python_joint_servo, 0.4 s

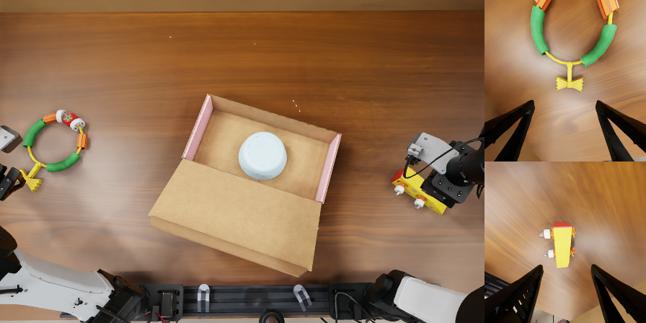R joints -29 84 56 -53 1 -81, 243 -379 110, 13 -7 -99, 78 -61 14, 68. L joints 52 111 82 -52 6 79, 264 544 91, 18 4 -98, -47 -87 -12, 88. Camera 65 30 788, 30 0 -95, -1 -100 0
right.servo_j([-0.501, 1.463, 0.973, -0.918, 0.011, -1.416])
right.gripper.move(0.068)
left.servo_j([0.907, 1.943, 1.432, -0.913, 0.107, 1.381])
left.gripper.move(0.088)

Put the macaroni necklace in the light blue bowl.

left.servo_j([0.905, 2.015, 1.431, -0.886, 0.114, 1.380])
left.gripper.move(0.087)
